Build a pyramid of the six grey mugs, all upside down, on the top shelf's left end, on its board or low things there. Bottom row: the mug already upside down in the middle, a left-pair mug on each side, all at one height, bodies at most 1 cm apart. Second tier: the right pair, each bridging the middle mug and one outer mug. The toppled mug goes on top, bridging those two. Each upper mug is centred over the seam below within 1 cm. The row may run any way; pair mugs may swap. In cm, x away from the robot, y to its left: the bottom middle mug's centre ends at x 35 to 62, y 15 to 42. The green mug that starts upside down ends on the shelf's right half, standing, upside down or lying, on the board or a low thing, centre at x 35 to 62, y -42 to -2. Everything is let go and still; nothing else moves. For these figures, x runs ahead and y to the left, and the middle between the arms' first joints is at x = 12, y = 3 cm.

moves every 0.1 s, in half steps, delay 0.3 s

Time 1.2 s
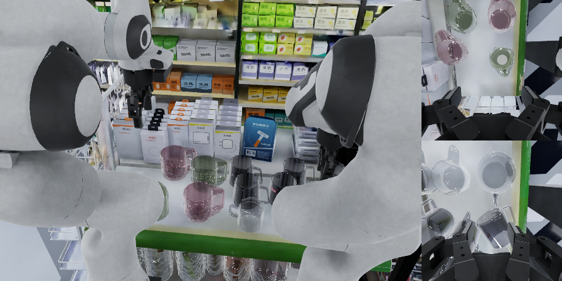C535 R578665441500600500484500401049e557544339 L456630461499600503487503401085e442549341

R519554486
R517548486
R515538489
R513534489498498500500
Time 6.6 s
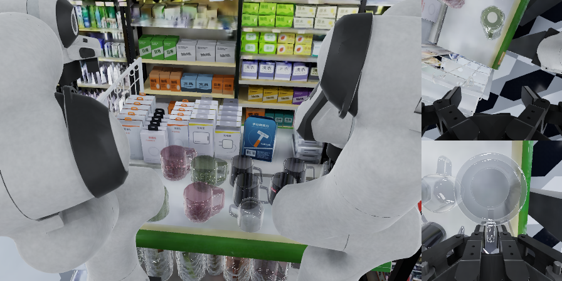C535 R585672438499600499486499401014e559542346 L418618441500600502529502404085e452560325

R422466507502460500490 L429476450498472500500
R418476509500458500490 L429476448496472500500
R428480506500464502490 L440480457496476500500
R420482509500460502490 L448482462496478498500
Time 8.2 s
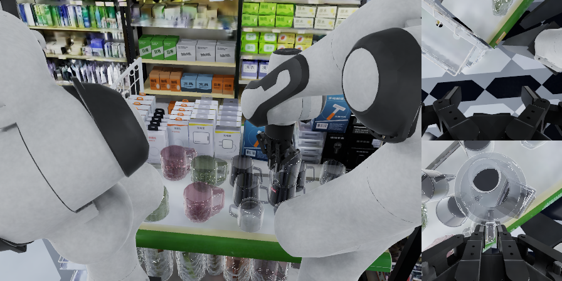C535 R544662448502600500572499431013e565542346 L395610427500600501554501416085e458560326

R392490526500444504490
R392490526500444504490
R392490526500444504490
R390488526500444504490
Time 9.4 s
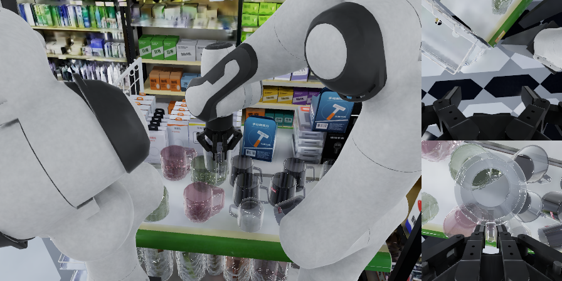C535 R506663460502600501599498513013e556541370 L394610427500600500555500416085e458559327

R391482518498442504490
R391482518496442504490
R393480515496442502490
R393480515496444502490
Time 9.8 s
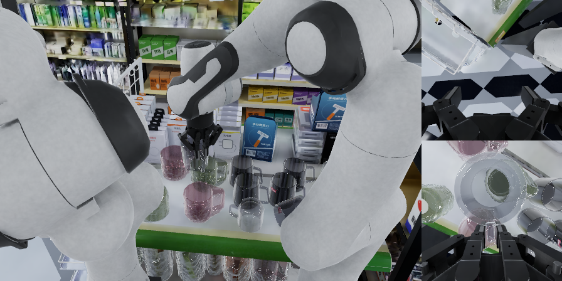C535 R492663464501600501591498541013e550542378 L394610427500600500555500416085e458559327

R393478513496444500490
R393478513498444500490
R393478515498442500490
R393478517498442500490
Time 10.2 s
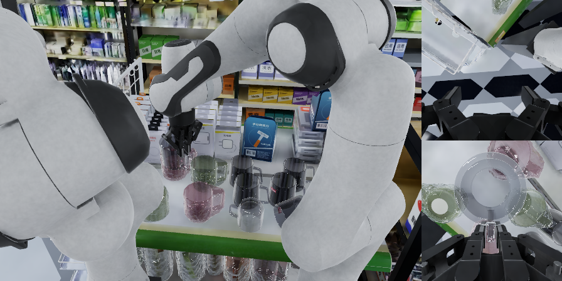C535 R479664467500600501576499565013e545545385 L394610427500600500555500416085e458559327

R395478517498442498490
R395486517500442498490
R393494517500442498490
R401516515498446500490
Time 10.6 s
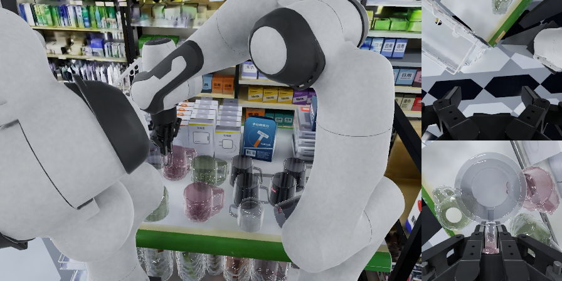C535 R466664471499600500554500584013e539548391 L394610427500600500555500416085e458559327

R409534512498452500490
R422542509498460500490
R440548505500472500490
R450544502500484502490
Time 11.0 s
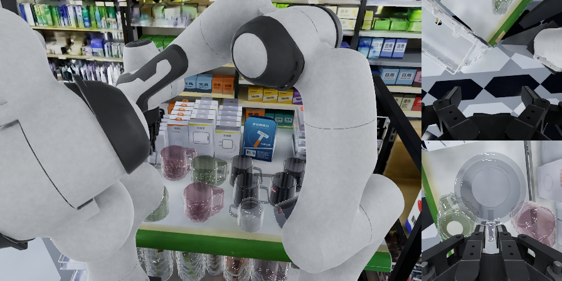C535 R454667474500600500528500596013e532554399 L394610427500600500555500416085e458559327

R460534500502490504490
R464522497502492504490
R466510497502494504490
R467496495504496504490
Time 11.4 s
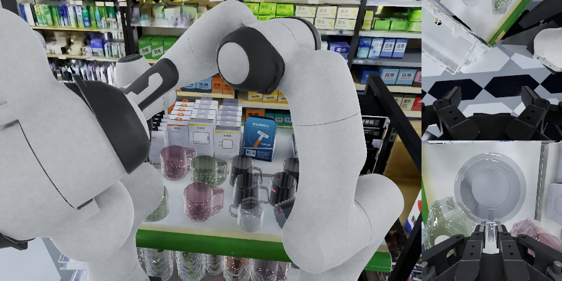C535 R449679475501600499515501599013e527561406 L395610427500600500555500416085e458559327

R469490495504496504490
R469486495504498504490
R471486493
R471488494
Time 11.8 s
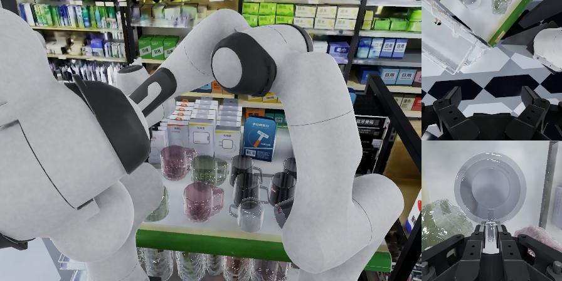C535 R448686476502600498513501599013e525564409 L395610427500600500555500416085e458559327

R471490494
R471488494
R471484494
R473476494
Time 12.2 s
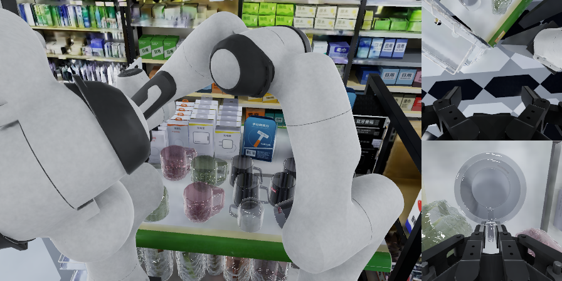C535 R448688476502600498513501599013e524565410 L395610427500600500555500416085e458559326

R473472494
R473468494
R473468494
R473468494
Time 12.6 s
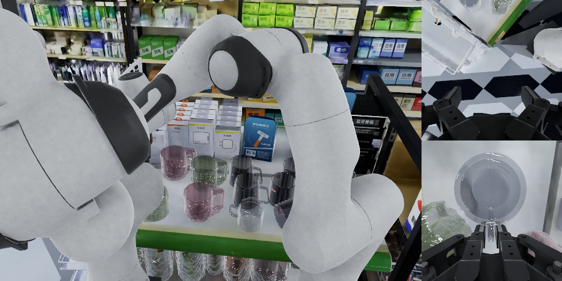C535 R448691476502600498512502599013e524566410 L395610427500600500555500416085e458559326

R477472494
R485476493
R495484492
R504490496
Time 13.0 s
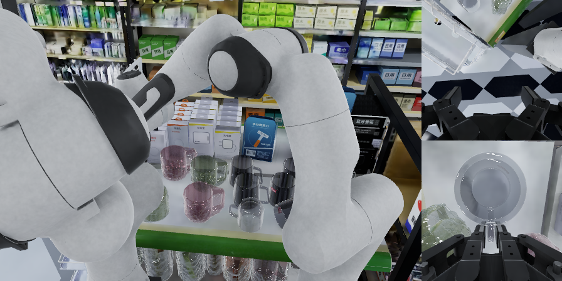C535 R446689476501600499512501599013e523566410 L395610427500600500555500416085e458559326

R510496497
R512502495
R512504495
R512502495
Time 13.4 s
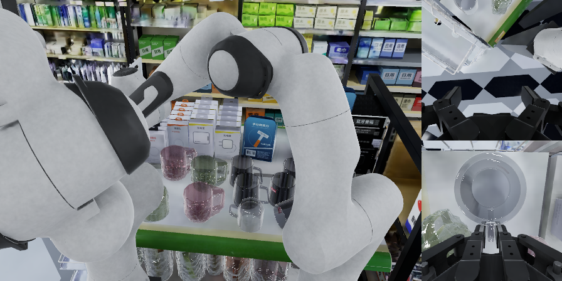C535 R443686476499600501512499599013e523565409 L395610427500600500555500416085e458559326

R510500497
R506498499
R504498500
hold
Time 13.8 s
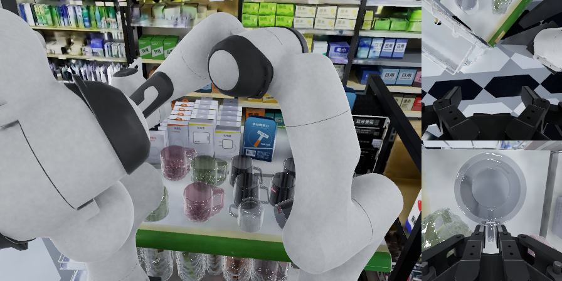C535 R444687475500600500513500599013e523565409 L395610427500600500555500416085e458559326

hold
hold
hold
R500508500
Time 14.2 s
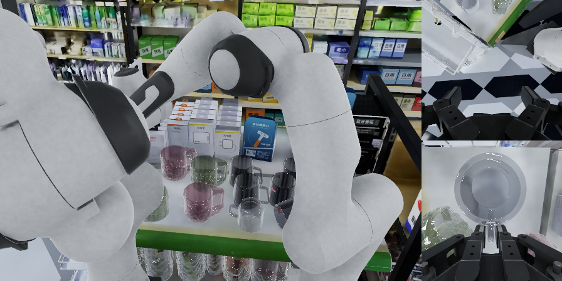C535 R445687475500600500513500599013e524565409 L395610427500600500555500416085e458559326

R500516500
R500522502
R500526502
R496528504
R493530507
R491528509
R489524511
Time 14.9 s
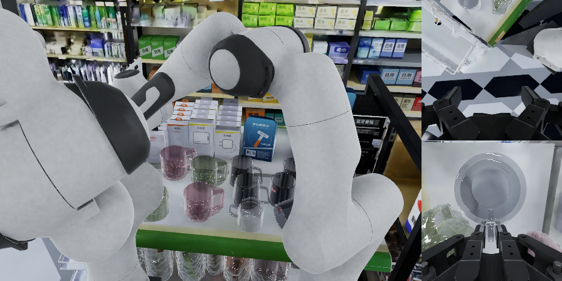C535 R446688474501600500512500599013e524565409 L395610427500600500555500416085e458559326

R487520513
R487516513
R487514513504502504518
R489514511502502502518
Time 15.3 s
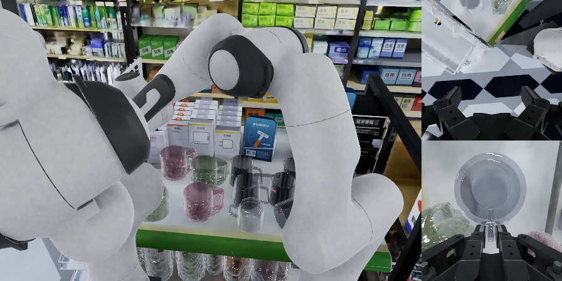C535 R447690474502600499512501599013e523565409 L395610427500600500555500416085e458559326

R491510509502502502518
R495508507500500500510
R500488504
R506468501
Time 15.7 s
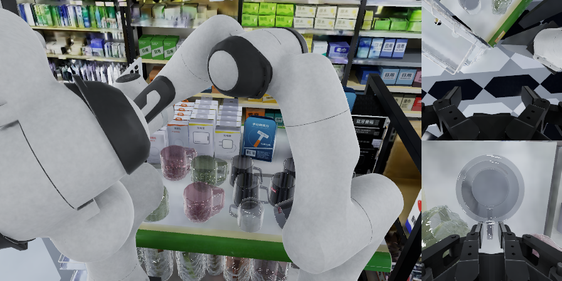C535 R446691475500600500513500599027e523566410 L395610427500600500555500416085e458559326

R506436499
R506408497
R512394457498488498505
R519392418496476498505
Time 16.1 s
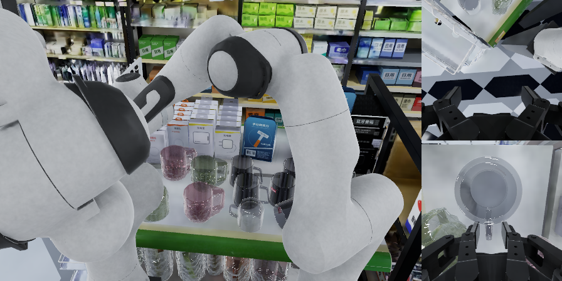C535 R445690476499600501513499599032e523565409 L395610427500600500555500416085e458559326

R527426393494470497508
R536460386494472497505
R543488398494474497500
R543502414494478497500
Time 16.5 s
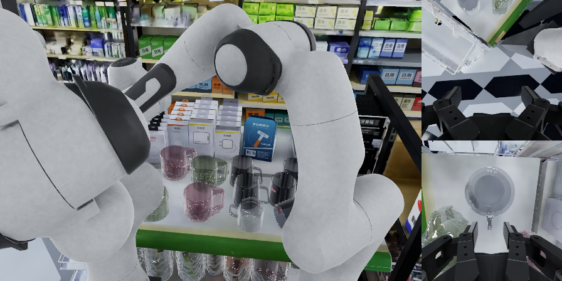C535 R443677474499600503508497600038e526561405 L395610427500600500555500416085e458559326

R538504432494482501500
R530500449494486501500
R526496456496488502500
R523494460496490502500
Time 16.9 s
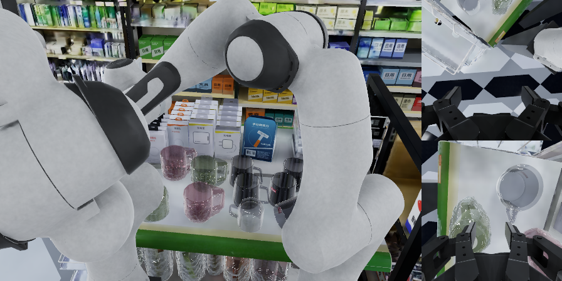C535 R445675462501600502497498600042e529555399 L395610427500600500555500416085e458559326

R523494460496490502500
R522494458496490502500
R522494458496490502500
R521494460496490502500
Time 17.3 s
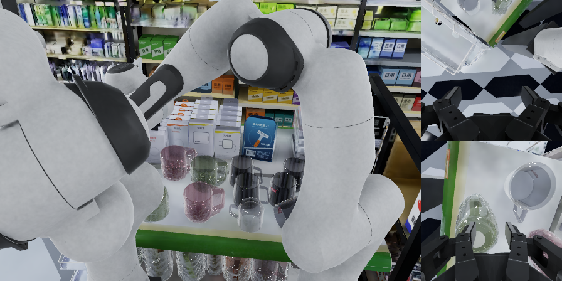C535 R447676458501600502493498600042e530554397 L395610427500600500555500416085e458559326

R519494466494492503500
R520492472494494501500
R518492478496496500500
R518492480496496500500
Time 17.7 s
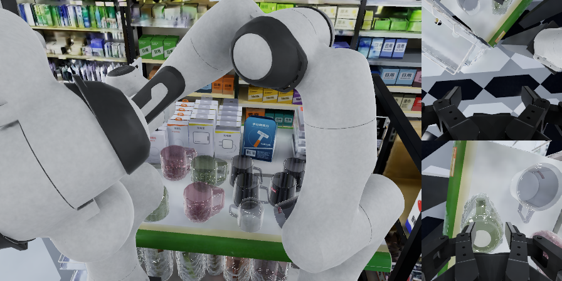C535 R447676455501600502490498599042e531553396 L395610427500600500555500416085e458559326

R518494480496496500500
R518494480496496500500
R516492480
R511494487
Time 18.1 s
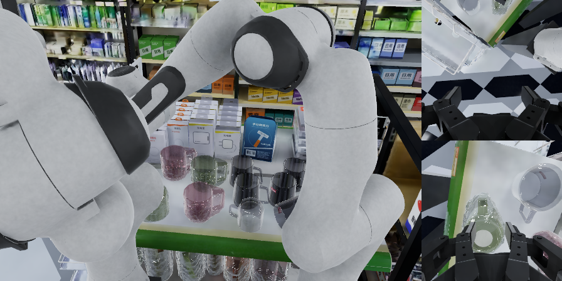C535 R448676455500600502489498599042e532553396 L395610427500600500555500416085e458559326

R505494492
R502498496
hold
R498504502
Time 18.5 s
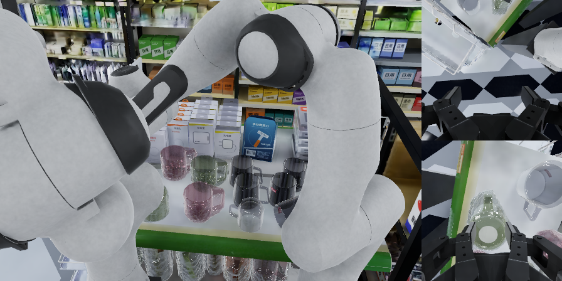C535 R450675452500600500488500599042e533551394 L395610427500600500555500416085e458559326

R496504502
R496504502
R496502502
R496502502
R496504502
R496502502
R496502502
R496502502
R496502502
R496502502
R496502502
R496500502
R496500502
hold
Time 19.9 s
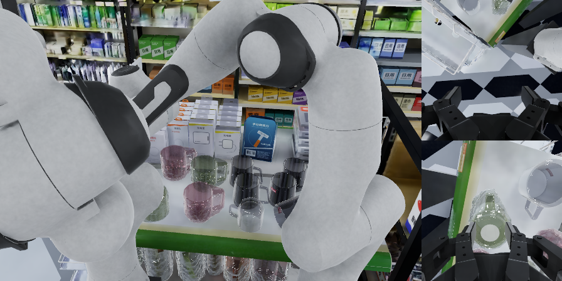C535 R450675452500600500488500599042e533551394 L395610427500600500555500416085e458559326

hold
hold
hold
hold
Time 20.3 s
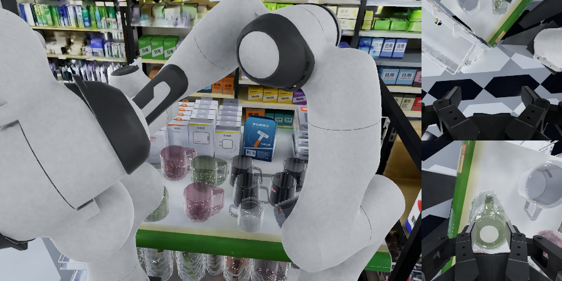C535 R450675452500600500488500599042e533551394 L395610427500600500555500416085e458559326

R482510496
R461520491
R441532487
R429540486
R441548491
R460552498
R478554506
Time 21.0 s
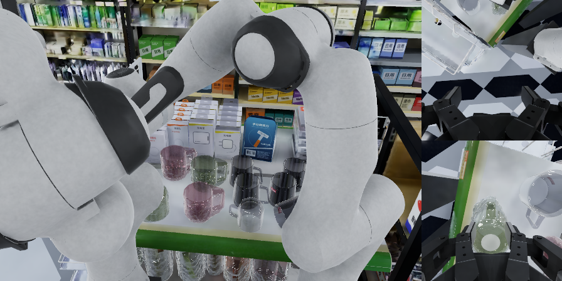C535 R445677451499600499487501599042e531553396 L395610427500600500555500416085e458559326

R489552511
R493552513
R495550512506502499500
R497550512506502499500
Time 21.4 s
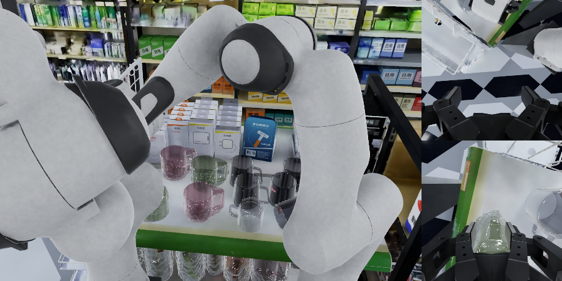C535 R439684448500600497486503599042e526558400 L395610427500600500555500416085e458559326

R497550512506502499500
R497548512506502499500
R497546510506502499500
R495532510508502499500
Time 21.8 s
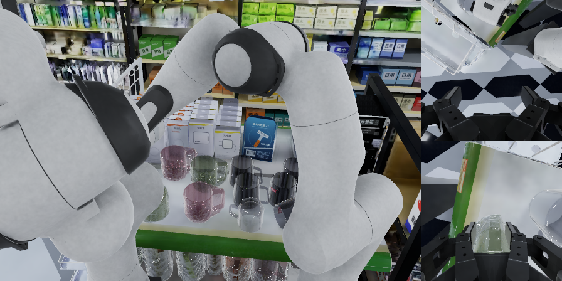C535 R439692448500600497486503599042e524561403 L395610427500600500555500416085e458559326

R495520510508502499500
R495508510508502501500
R495502510508502501500
R497500510508502499460
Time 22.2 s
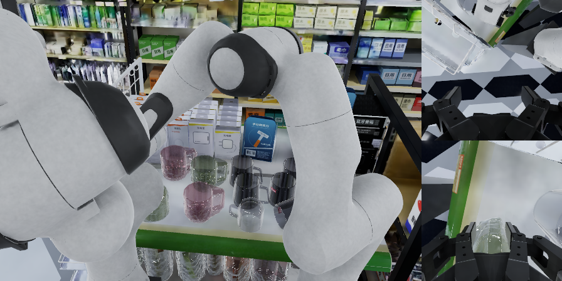C535 R439698449500600496486504599042e522564406 L395610427500600500555500416085e458559326

R499500508508502499460
R501502506506502499462
R500502502504502500472
R502502502502500500481
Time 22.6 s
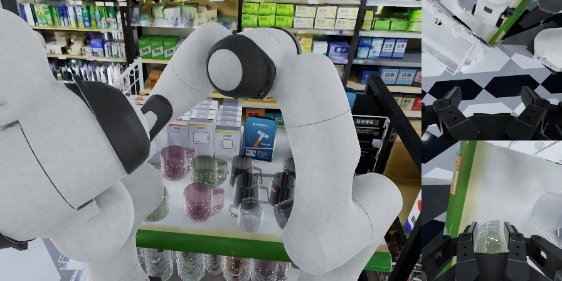C535 R439698449500600498487502599033e521564406 L395610427500600500555500416085e458559326

R502502502500500500483
R504474502500500500483
R504446502500500500483
R504400500
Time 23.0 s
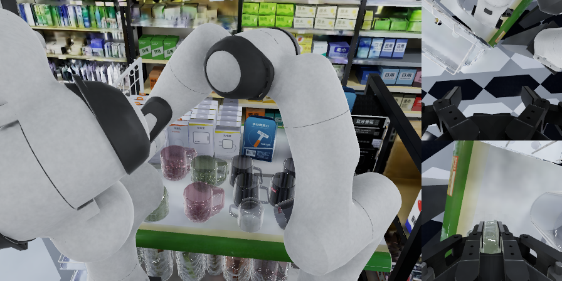C535 R438698450500600500487500599017e521564405 L395610427500600500555500416085e458559326

R506358497
R521330490
R535318485
R537366483494498499490
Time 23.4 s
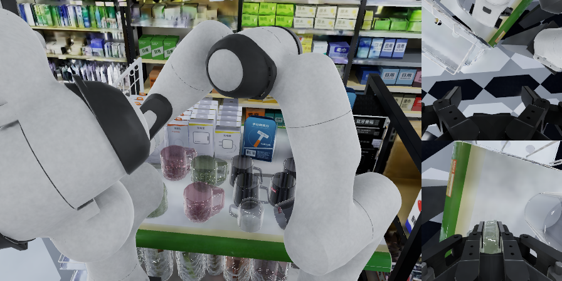C535 R437693451499600502488498599017e522562404 L395610427500600500555500416085e458559326

R564412478494500499490
R588456472492500499490
R610480468492500497490
R598488469492500497490
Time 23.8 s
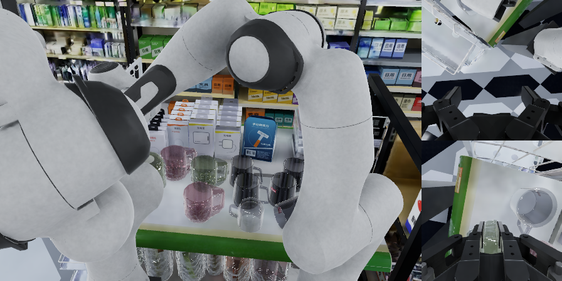C535 R438670453499600504490496599017e529554396 L395610427500600500555500416085e458559326

R598486469494500499490
R600486469496500500490
R608488468496502502490
R594490472
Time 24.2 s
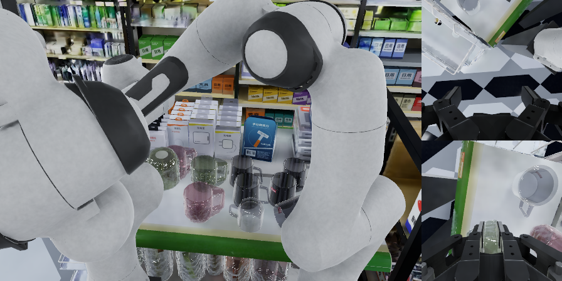C535 R449667452501600502493498600017e535549390 L395610427500600500555500416085e458559326

R598490473
R602490473498500502490
R610492472498502502490
R596492475
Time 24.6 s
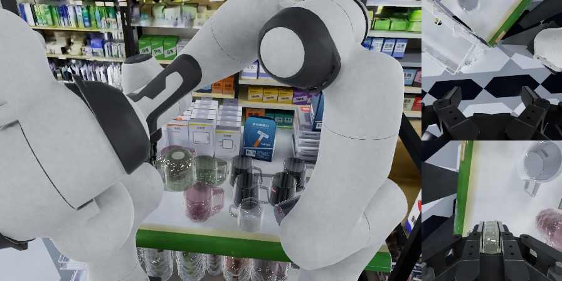C535 R461667451501600501495499600017e541546385 L395610427500600500555500416085e458559326

R598492477500502502490
R602492477500502504490
R610492476498502504490
R594494478
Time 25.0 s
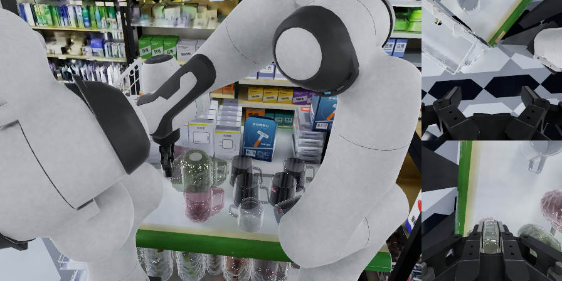C535 R473667449501600500498500600017e546543378 L395610427500600500555500416085e458559326

R596494477500502502490
R598494475500502502490
R606494475500504502490
R592494476
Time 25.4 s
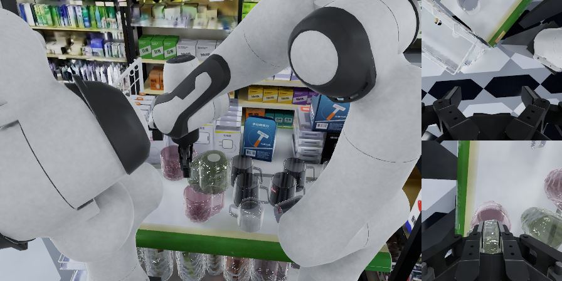C535 R486666448501600500500500600017e550541371 L395610427500600500555500416085e458559326

R594494476500502504490
R596496475500502504490
R604496475500502504490
R590498476
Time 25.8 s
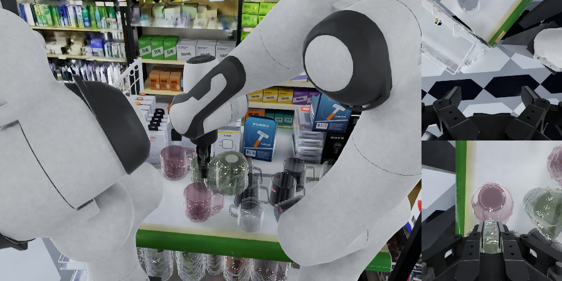C535 R498666447502600500504500600017e555541365 L395610427500600500555500416085e458559326

R592498476500502504490
R594498476500502504490
R602498475500504504490
R588498476
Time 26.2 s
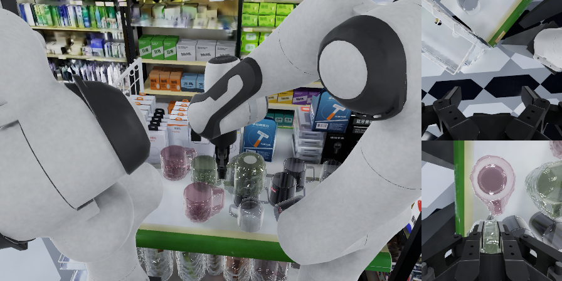C535 R511666446502600500506500600017e559541358 L395610427500600500555500416085e458559326

R592496476
R594498476500500502490
R606498475500502500490
R590498474
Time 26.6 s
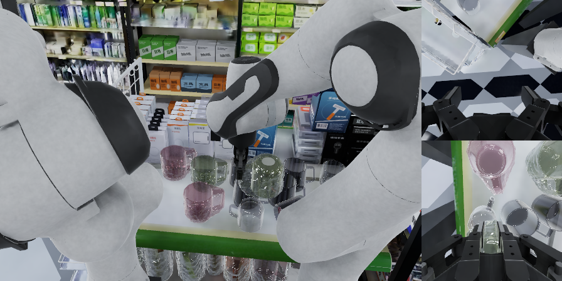C535 R522666446500600500510500600017e562541353 L395610427500600500555500416085e458559326

R594498472500500500490
R596498469500500500490
R606498469498500500490
R588498470
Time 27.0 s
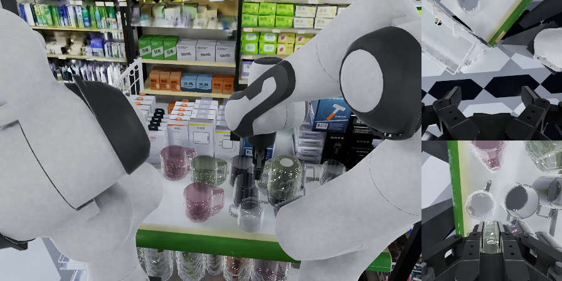C535 R535666445500600501513500599017e564542347 L395610427500600500555500416085e458559326

R590498470498500500490
R590498470498500498490
R599498467498502498490
R584500469
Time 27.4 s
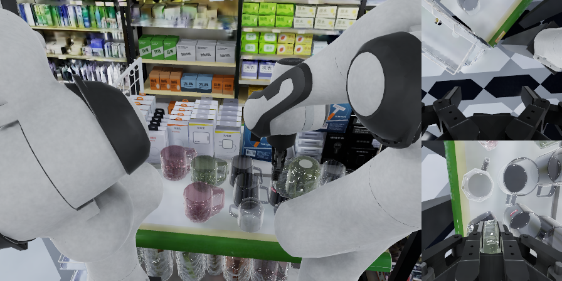C535 R547666444499600501516499599017e566543343 L395610427500600500555500416085e458559326

R586500468496500500490
R588500468496500500490
R596500467496500500490
R580500469
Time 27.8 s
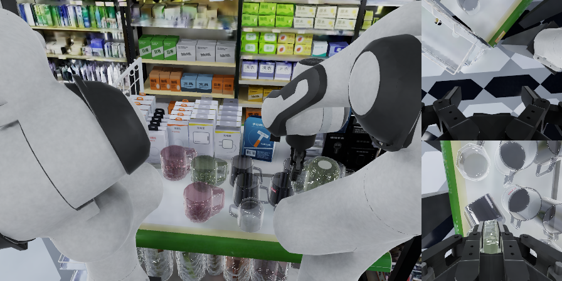C535 R560666444500600502519499598017e566544339 L395610427500600500555500416085e458559326

R580508469496500500490
R580516471496500500490
R586524472498500500490
R570552476
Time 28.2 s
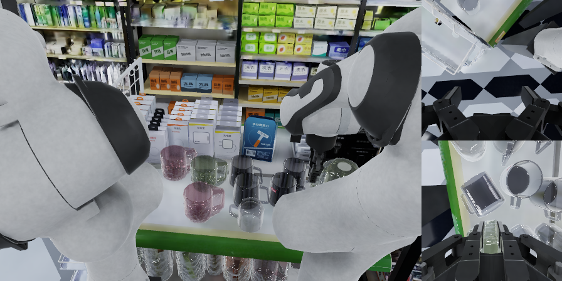C535 R573666442500600501522499598017e566545338 L395610427500600500555500416085e458559326

R551578481498498502490
R529590483
R515594483494496501490
R509586485494496499490
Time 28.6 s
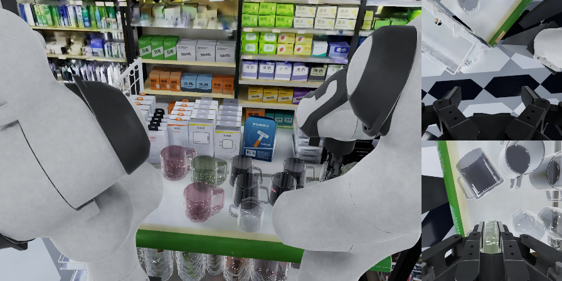C535 R584668441500600502524498597017e566544340 L395610427500600500555500416085e458559326

R507576487496494498490
R503564490496494500490
R503552490496494500490
R501536490498494502490
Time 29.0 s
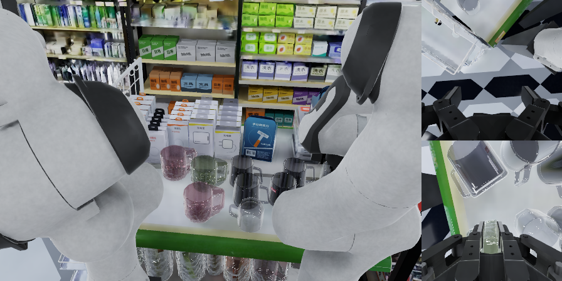C535 R586680440500600501525499597017e567541352 L395610427500600500555500416085e458559326

R499530492
R497526492
R497526492
R495526490
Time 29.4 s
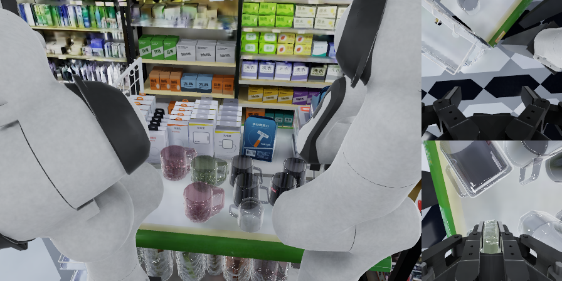C535 R587687439501600500525499597017e568541362 L395610427500600500555500416085e458559326

R495528490
R495526490
R495520490
R495516490
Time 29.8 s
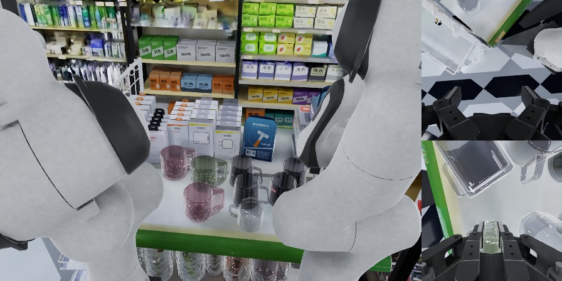C535 R587690440501600501524499597017e568541366 L395610427500600500555500416085e458559326

R495510490
R495506492
R495506492
R495504492
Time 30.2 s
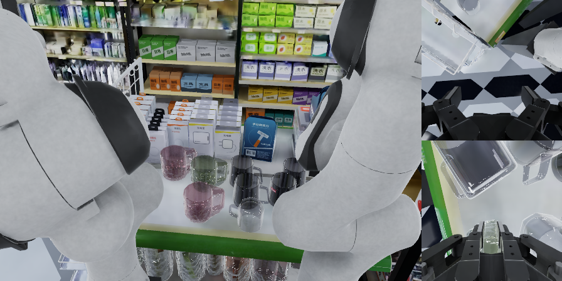C535 R587692439501600501524499597017e568541369 L395610427500600500555500416085e458559326

R497504492
R497504492
R497504494
R498502496
